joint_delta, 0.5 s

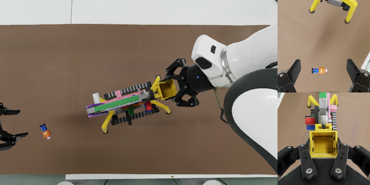R joints 22 4 -4 -103 34 108 -96, 525 -93 283, -14 53 -84, 97 26 0, 57. L joints 12 -27 -7 -133 -23 103 74, 416 390 261, 2 -33 -94, -85 -50 16, 83. Camera 462 0 748, 11 0 -99, 0 -100 0

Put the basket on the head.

R503508500492497509497460 L500500500500500500500499
